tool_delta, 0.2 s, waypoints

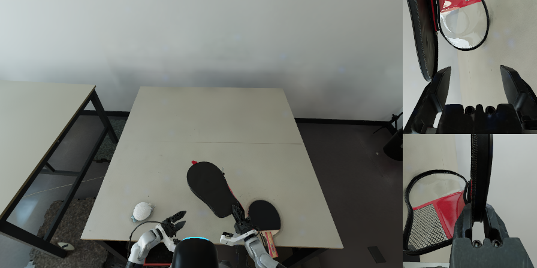R 127 844 341, -38 1 92, 8 -100 4, 14. L -85 912 328, 74 25 62, -10 96 -27, 64. Camera 1034, -1 74 67, 100 1 0

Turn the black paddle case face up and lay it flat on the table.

R482498501501495508486 L519510534499499504501
